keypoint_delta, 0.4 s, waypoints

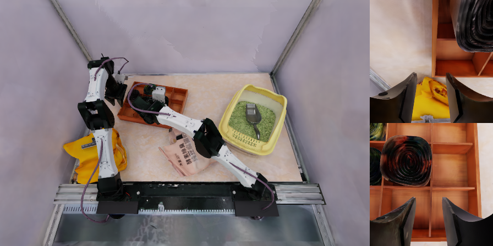R -147 781 533, 19 55 81, 98 -1 -21, 39. L -404 782 583, 2 100 6, 97 -1 -22, 40. Camera 874, -3 87 50, 100 4 0

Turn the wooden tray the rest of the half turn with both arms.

R501496500498498504507497500 L502498499494500502503500501
